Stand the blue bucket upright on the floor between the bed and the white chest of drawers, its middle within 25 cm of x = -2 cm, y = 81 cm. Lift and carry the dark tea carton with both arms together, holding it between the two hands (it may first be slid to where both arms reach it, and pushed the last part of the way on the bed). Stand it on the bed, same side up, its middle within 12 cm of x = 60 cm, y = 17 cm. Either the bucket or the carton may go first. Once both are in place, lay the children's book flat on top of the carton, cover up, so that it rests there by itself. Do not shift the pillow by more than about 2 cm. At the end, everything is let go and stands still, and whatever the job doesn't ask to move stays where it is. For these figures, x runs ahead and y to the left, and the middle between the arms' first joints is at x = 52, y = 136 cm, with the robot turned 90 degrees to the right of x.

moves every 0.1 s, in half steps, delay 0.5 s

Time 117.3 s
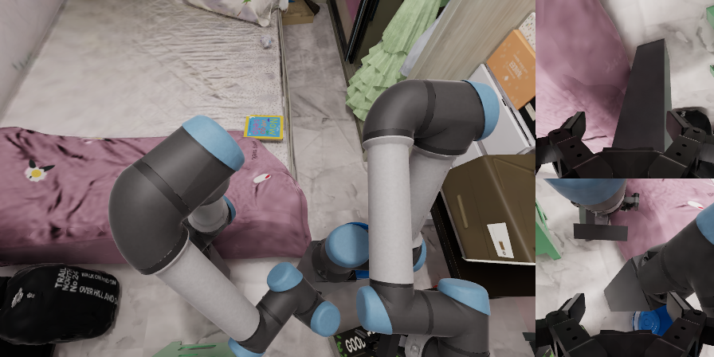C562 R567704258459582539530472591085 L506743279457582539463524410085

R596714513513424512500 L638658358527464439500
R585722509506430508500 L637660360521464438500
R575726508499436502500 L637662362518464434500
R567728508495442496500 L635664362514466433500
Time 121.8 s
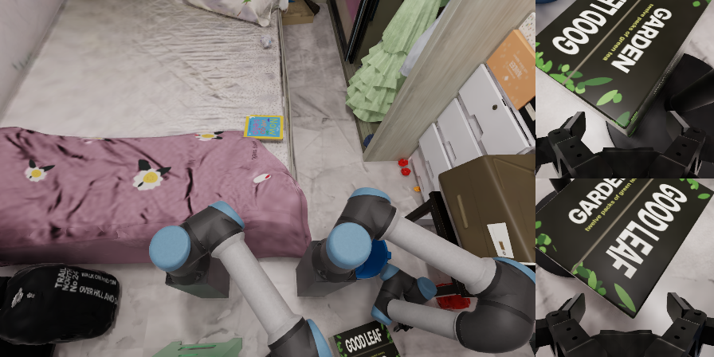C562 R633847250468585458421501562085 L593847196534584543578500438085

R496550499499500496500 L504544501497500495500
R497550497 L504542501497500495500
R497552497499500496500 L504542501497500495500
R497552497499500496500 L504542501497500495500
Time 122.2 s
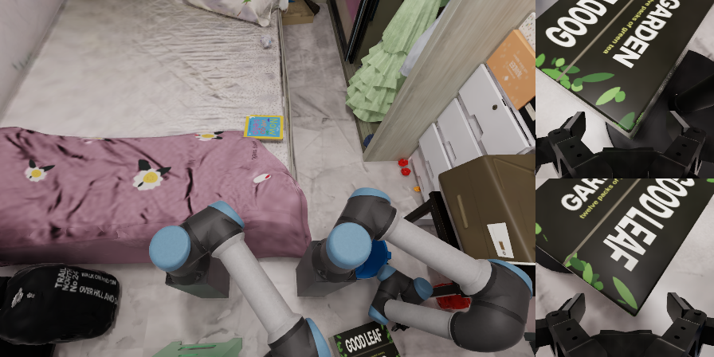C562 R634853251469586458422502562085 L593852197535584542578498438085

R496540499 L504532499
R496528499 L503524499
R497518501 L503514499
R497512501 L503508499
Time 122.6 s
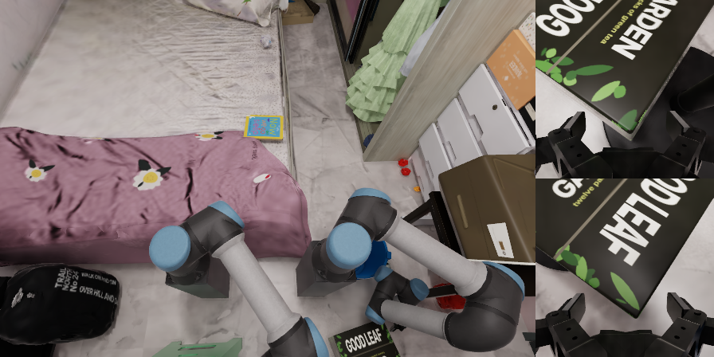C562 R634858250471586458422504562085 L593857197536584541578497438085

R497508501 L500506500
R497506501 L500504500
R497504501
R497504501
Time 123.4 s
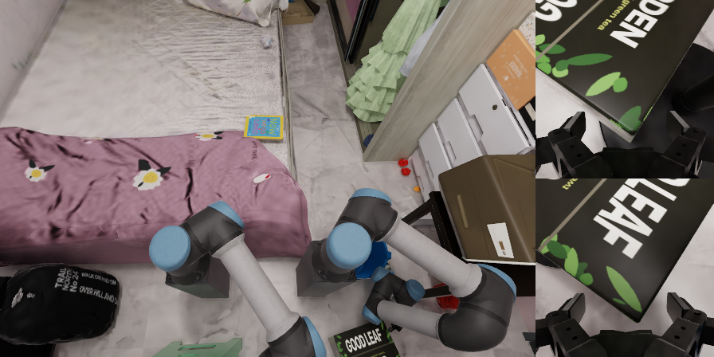C562 R633863250472586458422505562085 L594862197538583540578494438085

hold
R500498500498500499475 L500498500500500500475
R501498498498500499475 L502498501500500500475
R500498500500500500475 L502498501500500500475
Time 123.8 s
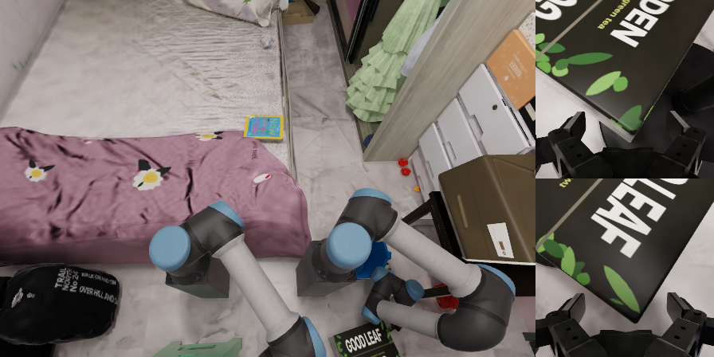C562 R633864250472586458422505562085 L593862197538583540578494438085

hold
R498500499500500500490 L502498501500500500487
L502496501
L502496501
L502496501
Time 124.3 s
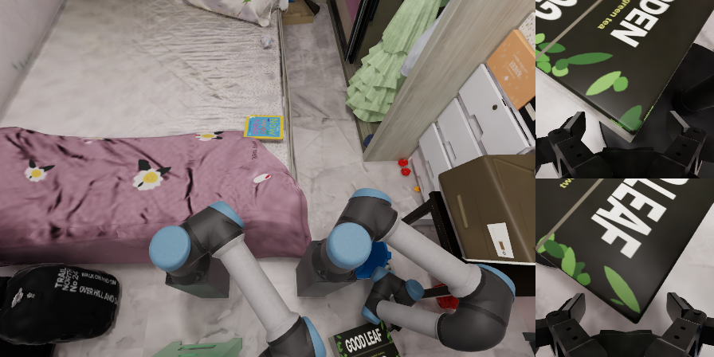C562 R633864250472586457422506562078 L593862197538583540578494438079

L502496501
L502496501
L504496501
L504496501
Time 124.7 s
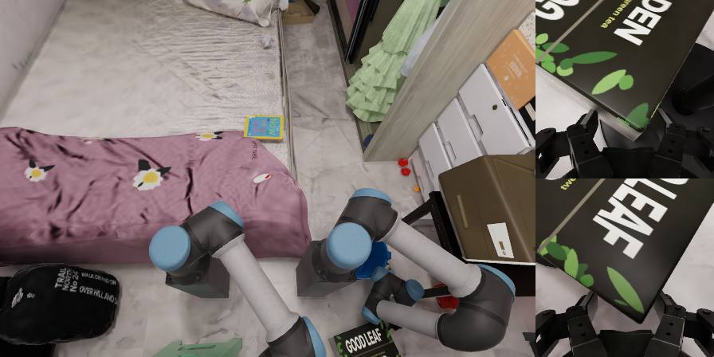C562 R633864250473586457422506562060 L593862197538583540578494438060

R492500491 L510496509
R491500489 L512496510
R491500489 L511496512
R490498491 L511496512
R492498491 L511496512
R492498493 L513496512
R494498494 L514494510
R493498496 L514494510
R493498496 L513494512
R493498496 L515494513
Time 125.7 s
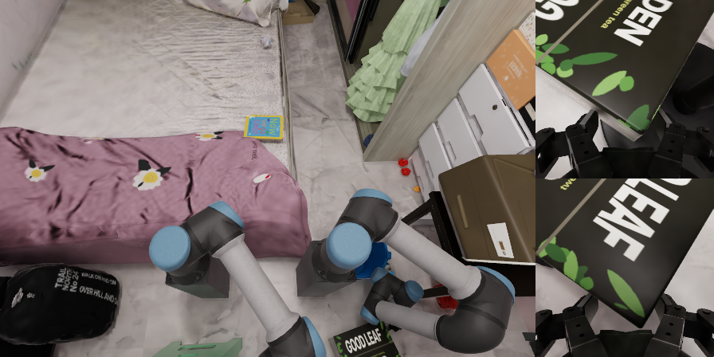C562 R633864249473587458421506562060 L593862197538584540578495437060

R493498496 L515494513
R493498496 L515494513
R493498496 L515494511
R494498494 L514494510
R494498494 L514494510
R494498494 L514494510
R494498494 L514494510
R494498494 L515494511
R494488494 L515486511
R494480494 L515478511
R494466494498500506500 L517466512502498501500
R496454492498500506500 L517456512501498503500
R496440492498502508500 L519442512503498503500
R496430492499502510500 L519432512503498505500
R493418496499502510500 L517422518505498506500
R490408497499502510500 L514414521505498506500
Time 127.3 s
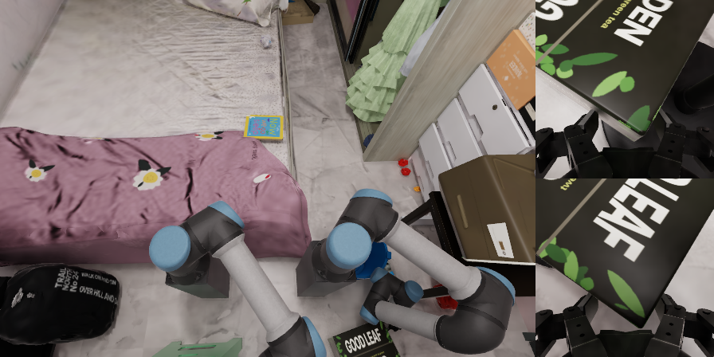C562 R632864249473587458421505561060 L593862197537584539578495437060

R485400502497504510500 L506404529503500505500
R482394505495504509500 L500396534
R477390507493508508500 L490388539499504502500
R473386506491510508500 L483382543498508499500
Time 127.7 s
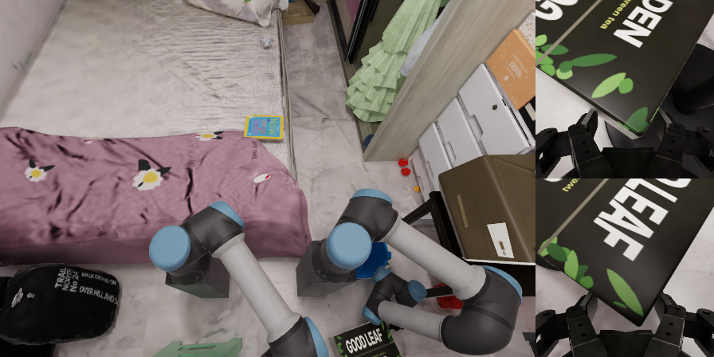C562 R632858250471587459421503561060 L592858197535585540578497437060

R470384503492514506500 L474378544498512499500
R469382499492518506500 L468376542498516499500
R467382492492522506500 L462376541499518497500
R466382487492524506500 L457376539499520497500
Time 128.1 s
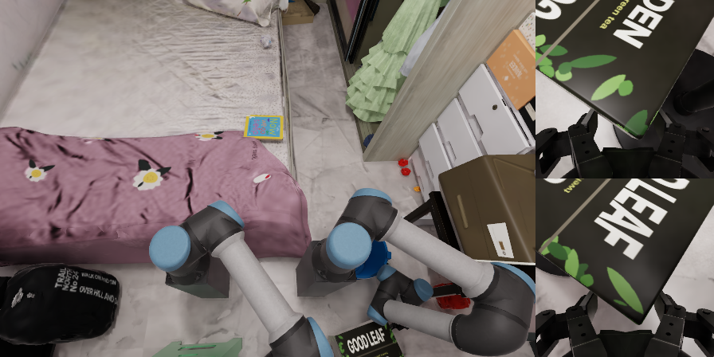C562 R631848251468586460422500562060 L590848199532585541577501437060

R463384484492526506500 L453376538499522497500
R462384482492526506500 L450376539499524497500
R460384481494528506500 L448378538499526497500
R458386481493528508500 L446378540499526496500
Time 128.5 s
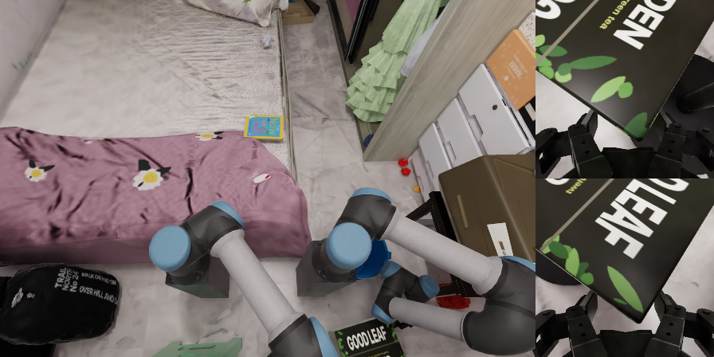C562 R628835252465585460425499566060 L585836203533586538574502433060

R456386480493530508500 L446378540499528496500
R454386480493530508500 L446378540497528495500
R454388480493530508500 L446380538497528495500
R451388481493528508500 L448380538497526495500
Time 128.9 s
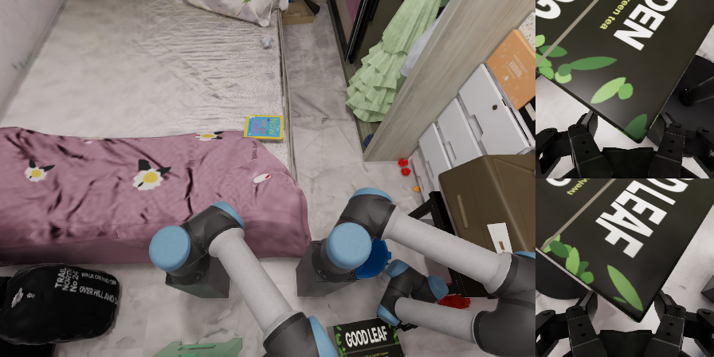C562 R625822252460584463432500573060 L577823207535587535568502426060

R451390483493528508500 L449382537499526496500
R451392483495526511500 L451382535499524496500
R450394485495526511500 L452384533499524496500
R450394487495524511500 L454386534497522495500
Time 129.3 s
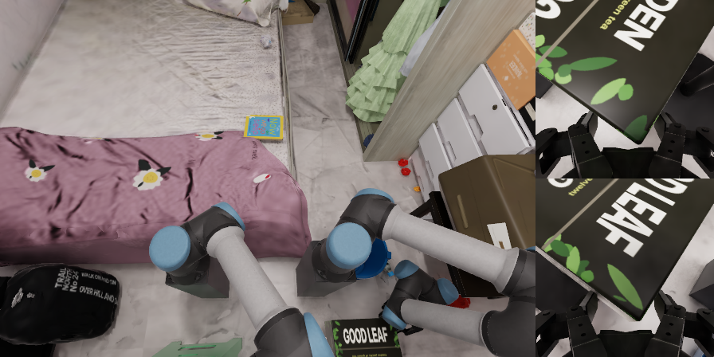C562 R622809250454582466441500580060 L569810211539587530558502419060

R447396488495524511500 L456388533497522495500
R447398488495522511500 L457390531497520495500
R449400490495522511500 L460392529497520495500
R448402492496520511500 L460394527497518495500
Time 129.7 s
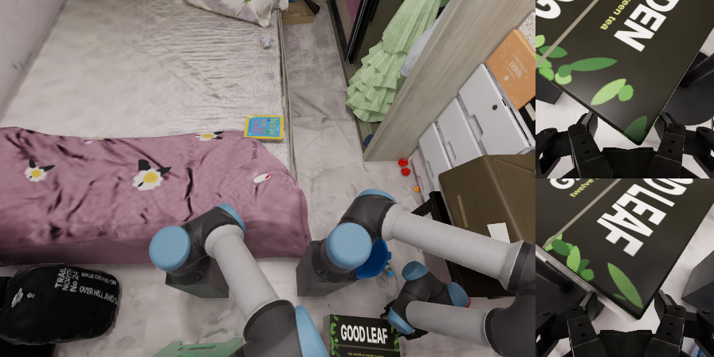C562 R617797248449581470450500587060 L560798216541588525549502413060

R448404492497518510500 L463394526497516495500
R447404494497518510500 L463396524497516495500
R449406497497516510500 L464396522497514495500
R449406497497516510500 L466398521497514495500
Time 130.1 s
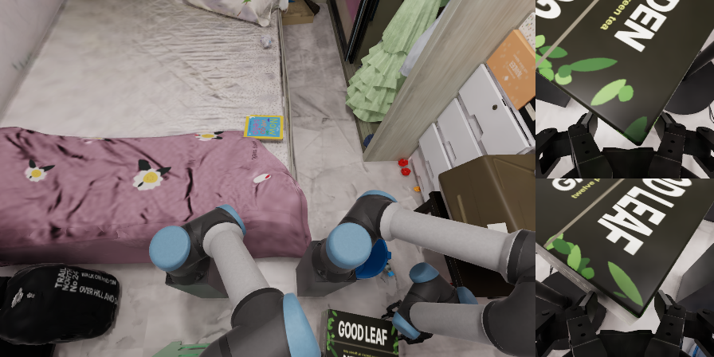C562 R613785246444579474459500591060 L553786220543588521540502409060

R450408499497514510500 L466398521497514495500
R449408501497514510500 L466400521497512495500
R449408501497512510500 L469400520497512495500
R451408504497512510500 L469400520497510495500
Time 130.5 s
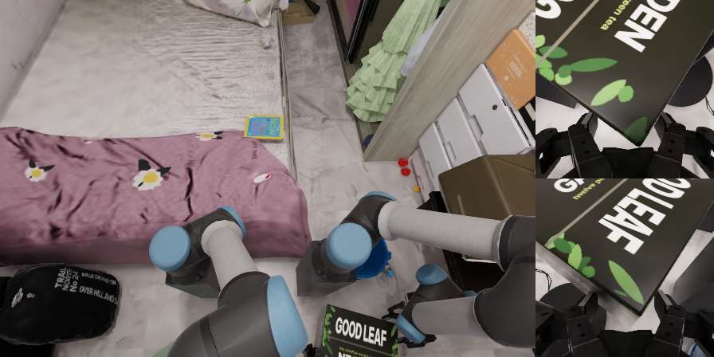C562 R608774245440577478466500594060 L546775224545588518534502406060

R451408504498510508500 L471400518499510496500
R453408504498510508500 L472400516499508496500
R453408504498508506500 L472402515499508496500
R455408505498508506500 L472402515497508495500
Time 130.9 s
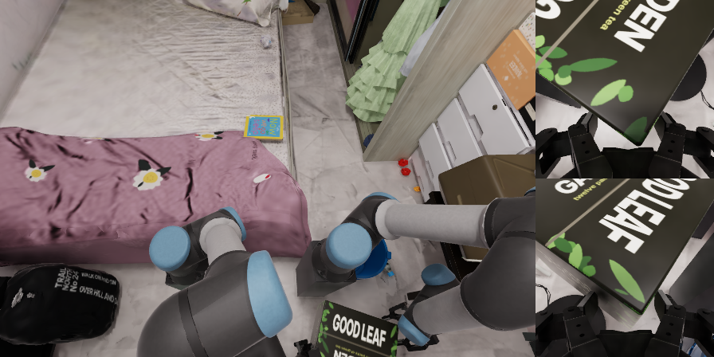C562 R603763245437575481471500596060 L541764227546588515528501404060

R456408505500506506500 L475402513497506495500
R456408505501506504500 L475402513497506495500
R458410506501506504500 L477402512497504495500
R458410506 L480402511499504496500
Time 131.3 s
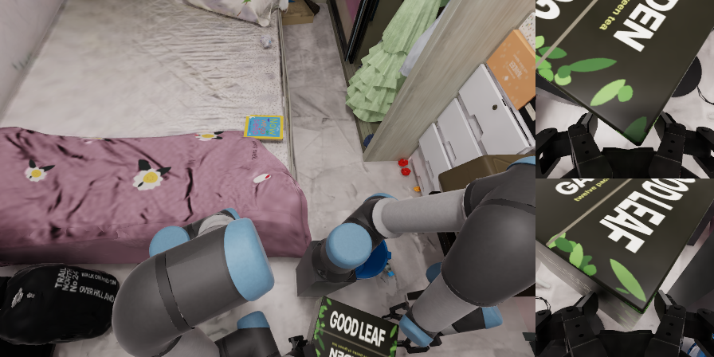C562 R599753245435574483476500597060 L536753230546588513524501403060

R460410507499504502500 L480402511499504496500
R460410507 L482402511499504496500
R463410505500504500500 L482402509497504495500
R465410506 L482404509498504493500
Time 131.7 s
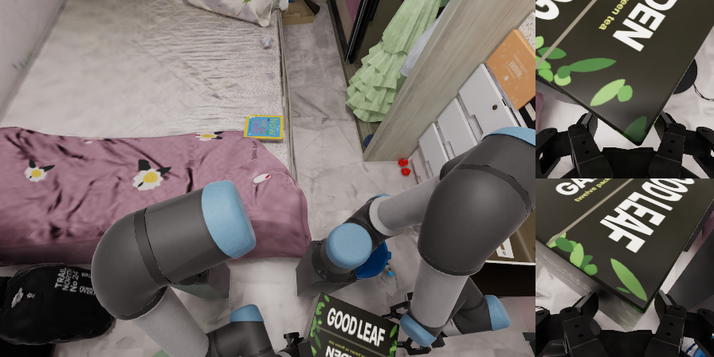C562 R595742246434573485478500598060 L531743232547588511521501402060

R467410505501504498500 L484404510498504493500
R468410503 L484404510498502493500
R470412503499506497500 L486404510499504496500
R472412502499506496500 L489404509499504496500
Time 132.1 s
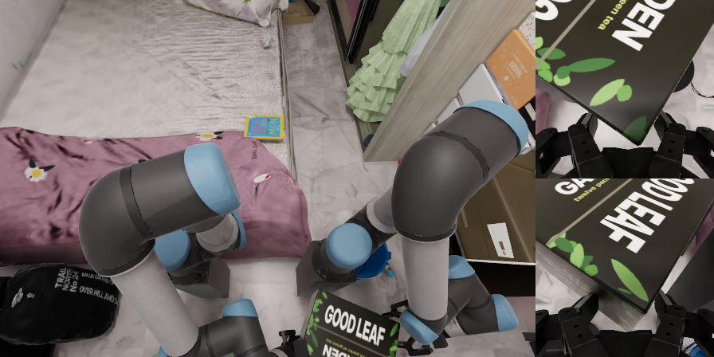C562 R591732247434574487480500598060 L527733234547588510519501402060

R475412501499506496500 L489402507497504495500
R475412499499506496500 L492402506497506495500
R478416497499506496500 L492406504497506495500
R478418495499508496500 L494408505497506495500
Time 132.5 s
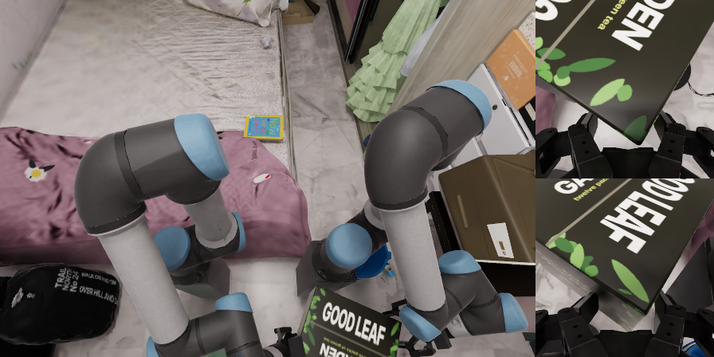C562 R588722247434574488482499598060 L524723235547588509517501402060

R481424494501508496500 L497414503497506495500
R483428493501508498500 L497418503497508495500
R485436493501508498500 L499424502497508495500
R486440491499508497500 L499430502497508495500
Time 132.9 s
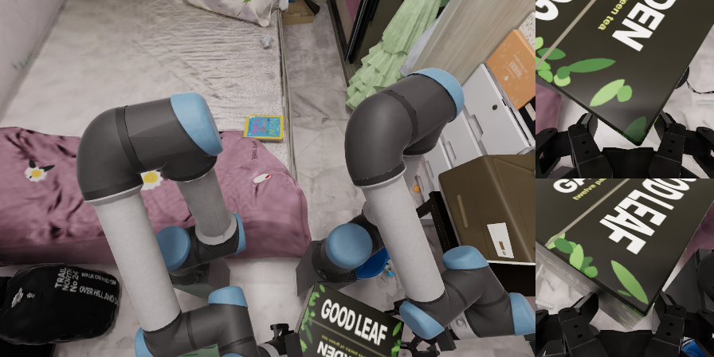C562 R585712248436576490484500599060 L521713237547588509515502401060

R488448492499508497500 L500436500497506495500
R488452492499508497500 L502442501495506494500
R490458493498506499500 L503448499495506494500
R490464493 L505452497495506494500
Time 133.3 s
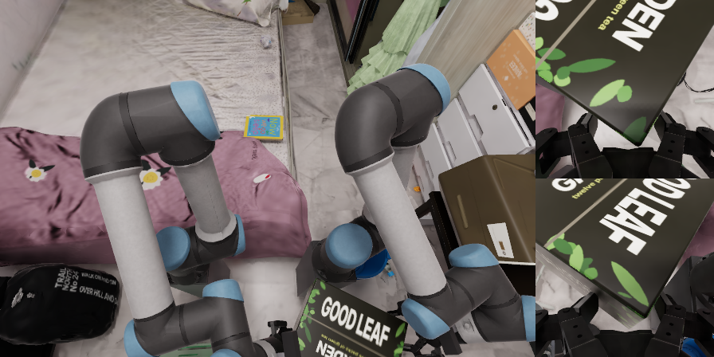C562 R584704247438578492487499599060 L519705239547588508513502401060

R492472493 L508462496497504495500
R493478496 L508468494
R493484496 L509474492
R494488498 L509478492
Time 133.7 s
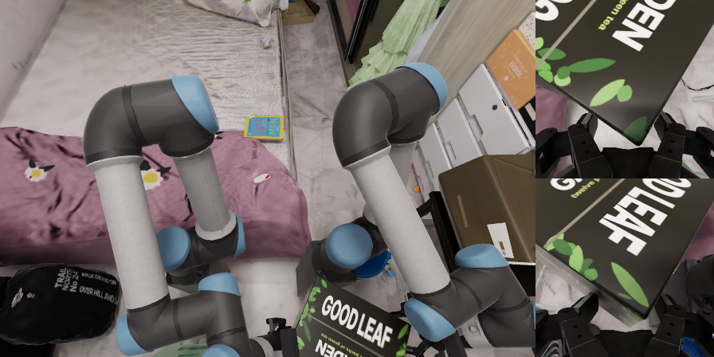C562 R583698246439579494490499599060 L518699240548588506510502400060

R494490498 L511480493
R494490498 L511480493
R495490496 L511482493
R495490496 L511482493
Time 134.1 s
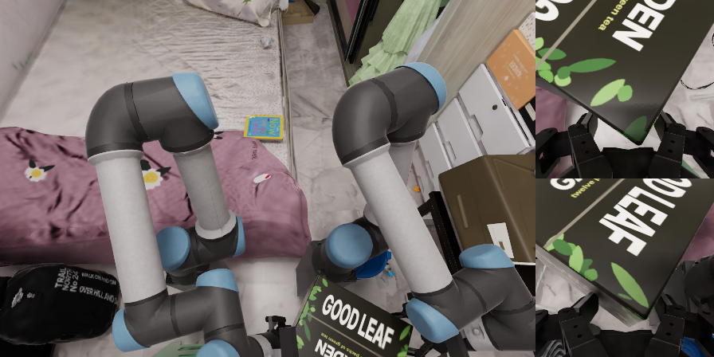C562 R582696246439579495491499600060 L517697240548588505508502400060

R495490496 L511482493
R495490496 L511482493
R495490496 L511482493
R494492498 L511482493
R495486496498502499500 L510476495
R493480496498504499500 L508470494497502495500
R492470493 L508460496497504495500
R490464491498506499500 L507454498497506495500
R489458488498508499500 L504448499497508495500
R488452486499510497500 L504442501497508495500
R486446483499512497500 L502436501495510494500
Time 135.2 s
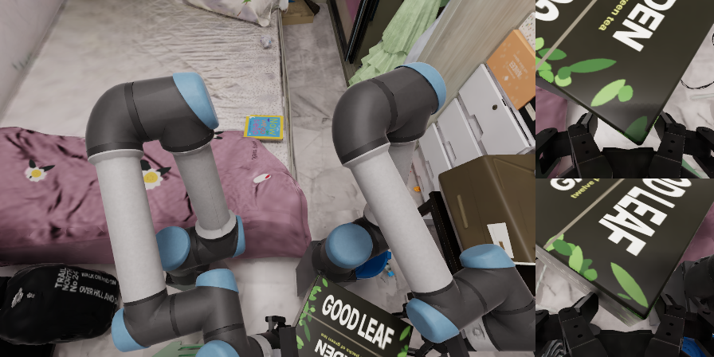C562 R582695246439579495491499600060 L517696240548588505508502400060

R487442481499514497500 L501432503495512496500
R486436479499516497500 L499426504495514496500
R484432476499516497500 L499422504497516497500
R483428474499518497500 L498418508497518497500
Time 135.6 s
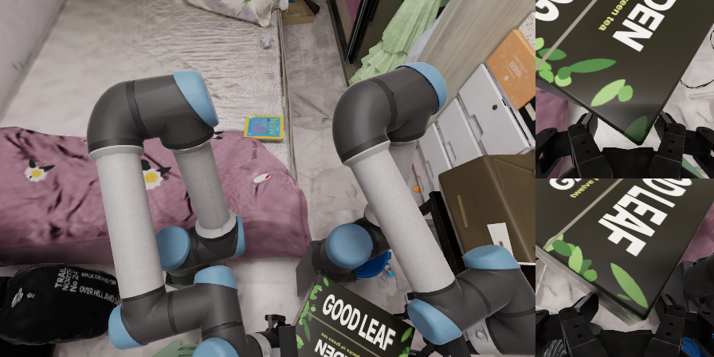C562 R582692245440580497494499600060 L516693241548588504506502400060

R482426471499520496500 L498416508497520497500
R480424469499522496500 L499414510497522497500
R480422469499524496500 L498412512497524497500
R478422468497526495500 L499412516497524495500
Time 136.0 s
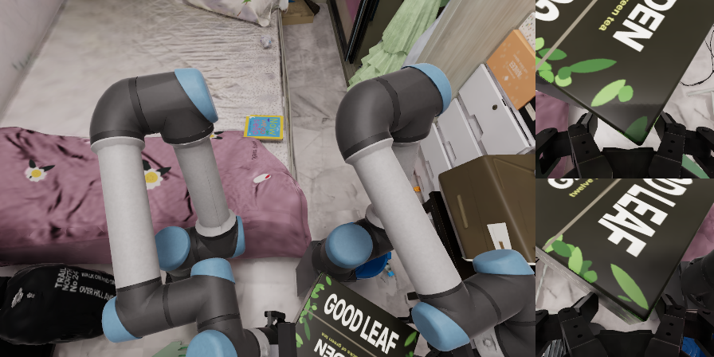C562 R581686243442581500499499600060 L515688242548588502501501400060

R478422468497528497500 L499412518497526495500
R476424470497530497500 L499412523495526496500
R476424470499530497500 L500412527495528496500
R473426473499530497500 L501412530495530496500
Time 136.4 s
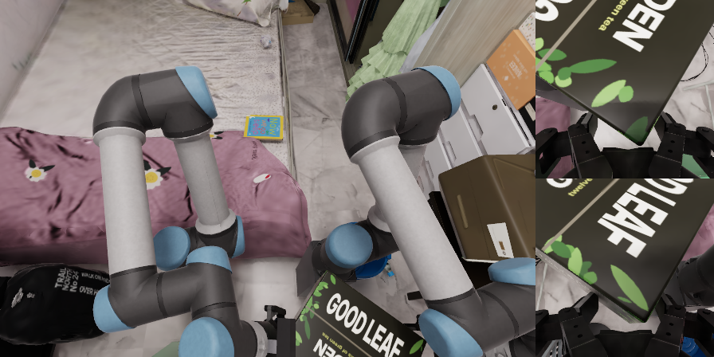C562 R580679240444583504506499600060 L514680243548588498493501400060

R472426475499530497500 L502414534497530497500
R470428480499532497500 L503416539497530497500
R469430484499532497500 L504420541497530497500
R468434490498532499500 L503422545497530497500
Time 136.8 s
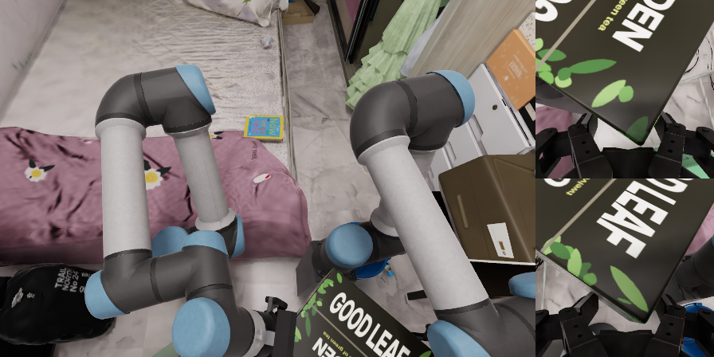C562 R578670236447584510517499598060 L513672246547588493482502402060

R466438494498532499500 L504426547495530496500
R463440497498532499500 L503428551495530496500
R462444501498532499500 L502430553495530496500
R460446507498530499500 L502434555495530496500
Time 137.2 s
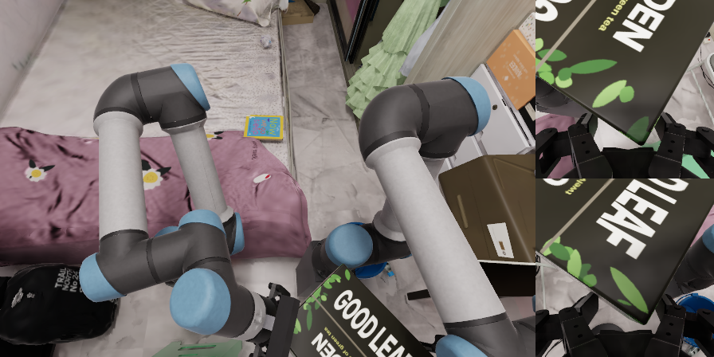C562 R576663232450585516529499596060 L512664251545588487470501405060

R459448510498530499500 L501436557495530496500
R460454513497528501500 L501442552495526496500
R462460514497524501500 L500446548495524496500
R464464516499522502500 L500450542495522494500
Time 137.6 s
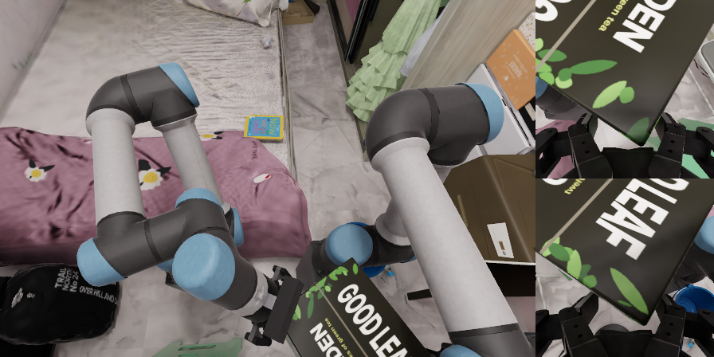C562 R573656231454586522541499591060 L512658257543588481458501409060

R472470515499516502500 L501458530495516494500
R472472516499516502500 L500460527495516494500
R471472518499516502500 L499462529495514496500
R469472520499516502500 L499462531495516496500
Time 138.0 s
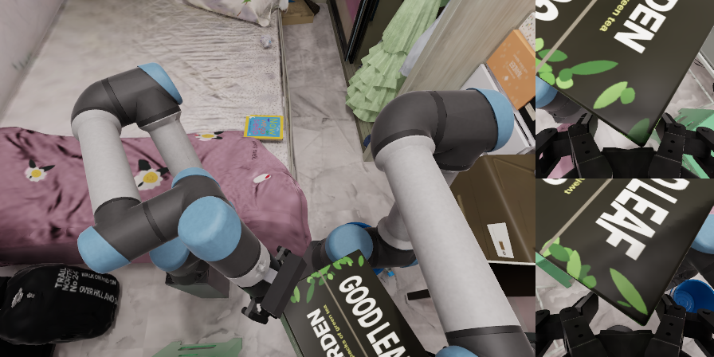C562 R569651231458587527552499585060 L511653265539589476447501415060

R473476519499514502500 L499466525495514496500
R473476521499514502500 L498466527495514496500
R470476522499514502500 L496466528495514496500
R467476525499514502500 L494466532497514497500
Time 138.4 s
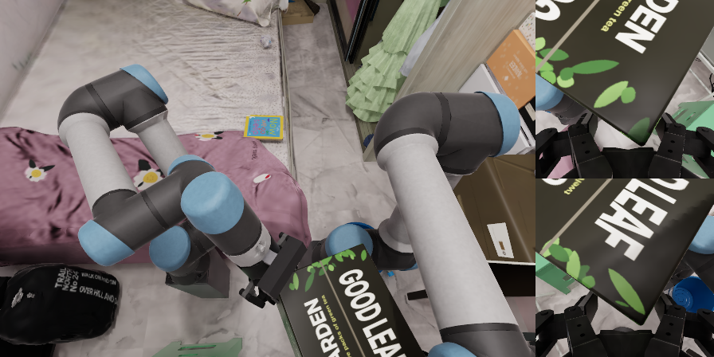C562 R565648232460587530558499581060 L511650270538589473441501419060

R472478523499512502500 L497468524497512497500
R471478525499512502500 L494470525497512497500
R469478526499512502500 L494470527495514496500
R466478529499514502500 L492470531495514496500
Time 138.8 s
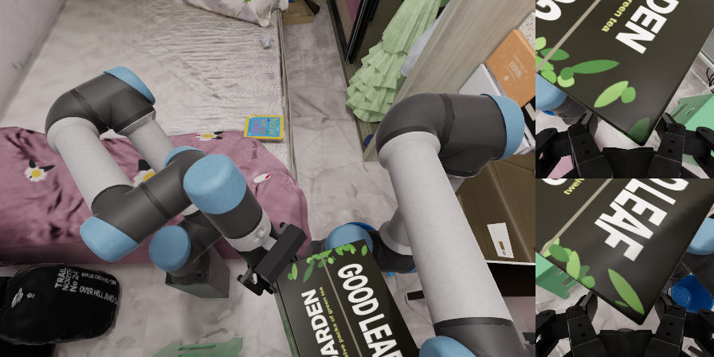C562 R563647233462587532563499578060 L510648274536589471437500422060

R471480525499512502500 L494474525495512496500
R470480529499512502500 L494474525497512497500
R468480530499510502500 L494474527497512497500
R465480531499512502500 L491474531497514497500
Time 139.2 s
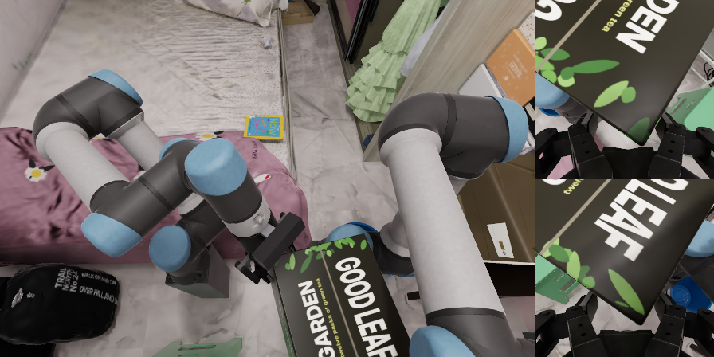C562 R559645235464587534567499574060 L509646278535589469433500426060

R470482529499508502500 L493476523497512497500
R468484530499510502500 L492478525497512497500
R467486534499510502500 L492478527497512497500
R464486537499510502500 L491478531495512496500
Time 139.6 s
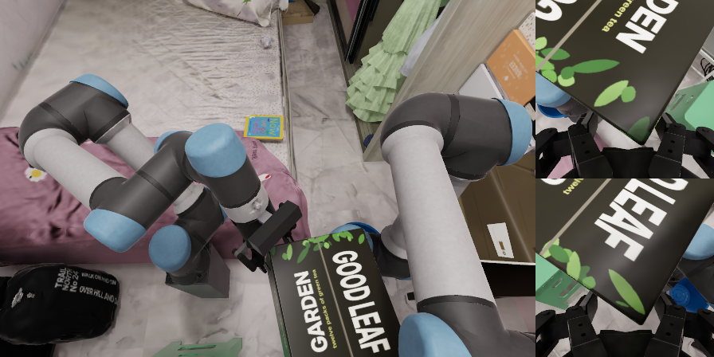C562 R556644237466587536571499571060 L508645283533588467430500429060

R469488532499508502500 L493478523495510496500
R467488534501508503500 L490478524495510496500
R466488536501508504500 L490478526495510496500
R463488539501508504500 L487478527497512497500
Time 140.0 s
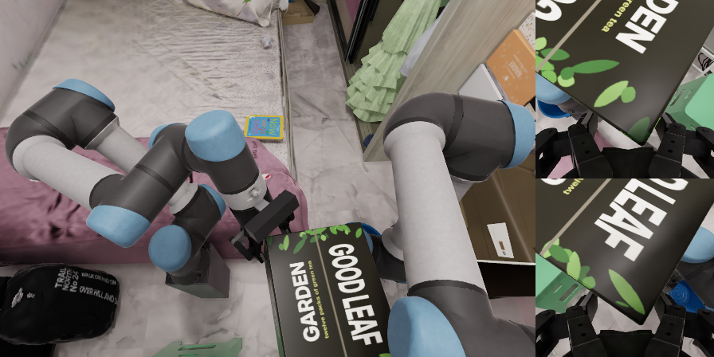C562 R553643239468587537574499568060 L506644287532588466427500432060

R469490532501508504500 L491480522497510497500
R469490534501508503500 L489480522497510497500
R471490533501506503500 L490482520497510497500
R470490535501506503500 L489482522495510496500
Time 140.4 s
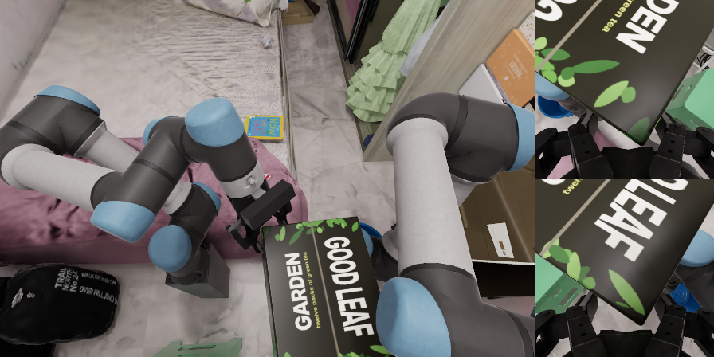C562 R549642242469588537576499565060 L505643292531588464425500434060

R474490532501506503500 L491482516495508496500
R474490530501506504500 L491482514495508496500
R477492528501504504500 L494482513495508496500
R477492528 L494482513495508496500
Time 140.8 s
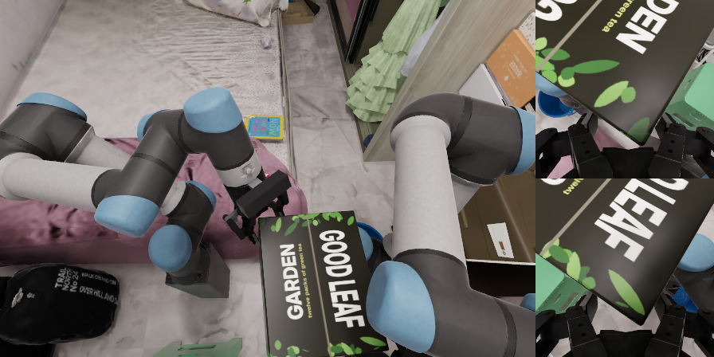C562 R546642245470587538578499562060 L503643296529588464422500437060

R477492528501504503500 L495482511495506496500
R482492524 L496482507497506497500
R482492524 L496482505497506497500
R485492522 L497482503497506497500
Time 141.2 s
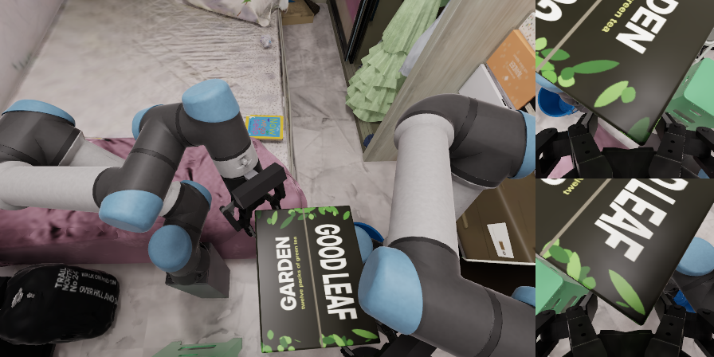C562 R543641248472587539580499560060 L501643300529588463421500439060

R485492522501504504500 L497482503495506496500
R485492521 L497482503495506496500
R485492521 L497484501495504496500
R488492519 L500484500495504496500
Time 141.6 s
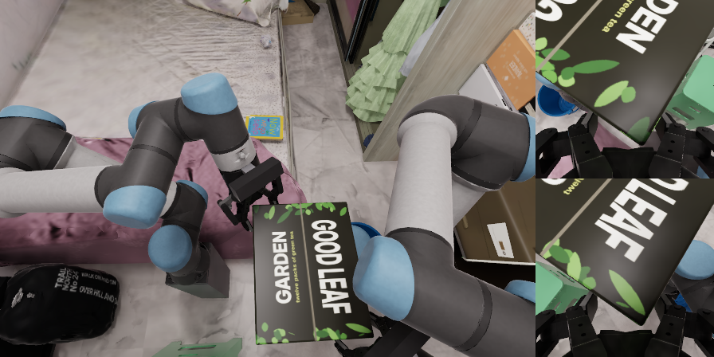C562 R541641250472588540581499559060 L500642302528588462420500440060

R488492517 L501484498497504497500
R488492517 L501484498497504497500
R488492517 L501482498497504497500
R489492515 L501482498495504496500
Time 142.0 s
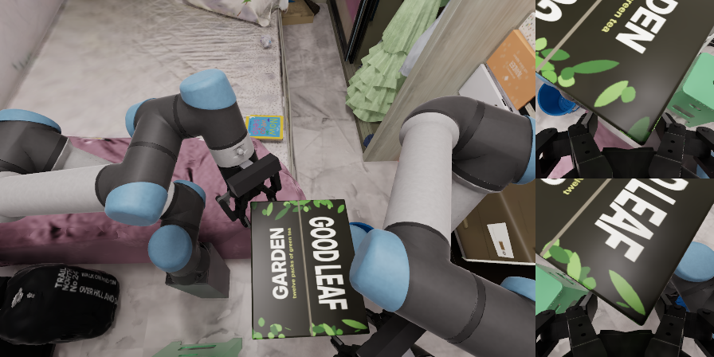C562 R539641251473588540581499558060 L499642304527588462419500441060

R491492516 L501482496495504496500
R491492516501502503500 L501484496495504496500
R491492516 L501484496495504496500
R491492514 L502484494497504497500
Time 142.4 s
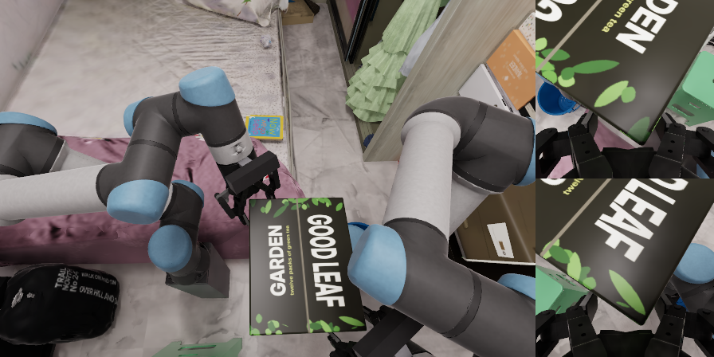C562 R538641252473588540582499558060 L498642305527588462419500442060

R491492514 L502484494497504497500
R491492514 L502484494497504497500
R491492514 L503484497495504494500
R491492516 L503484497495504494500
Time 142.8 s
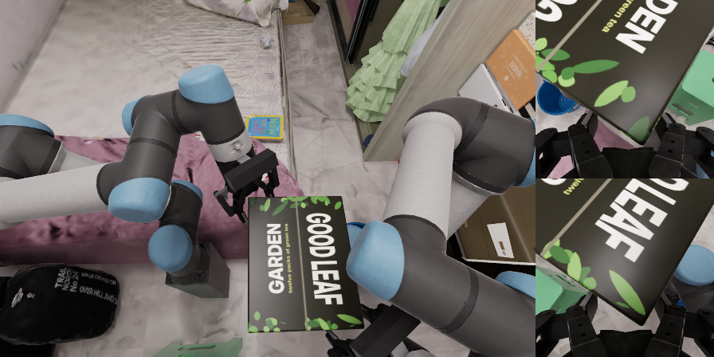C562 R537641253473587540582499557060 L497642306527588461419500442060

R491492516 L503484497495504496500
R493492515 L502484494495504496500
R494492513 L502484492
R495492511 L505484491
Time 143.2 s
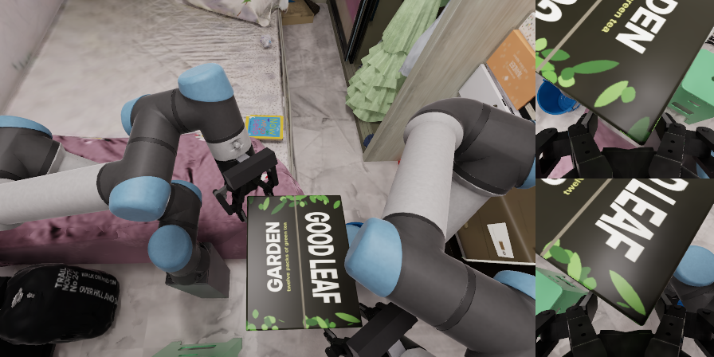C562 R537641254473588540582499557060 L497642307527588461418500442060

R495492511 L505484491
R497492510 L505484489
R497492510 L505484489
R497492510 L505484489
